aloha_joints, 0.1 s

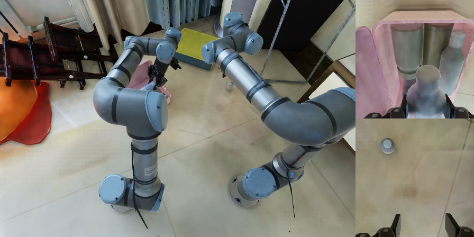R joints -68 -99 -90 -93 87 76, 515 -247 240, -17 -12 -98, -79 -57 21, 60. L joints -101 -118 -78 -98 111 38, 548 154 156, -31 42 -85, -81 -59 0, 46. Camera -150 27 1075, 47 -1 -88, -3 -100 -1
[-1.766, -2.064, -1.363, -1.708, 1.935, 0.665, 0.53, -1.179, -1.725, -1.569, -1.625, 1.523, 1.335, 0.69]

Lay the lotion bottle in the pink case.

[-1.765, -2.070, -1.363, -1.709, 1.936, 0.663, 0.06, -1.179, -1.725, -1.569, -1.625, 1.523, 1.335, 0.69]
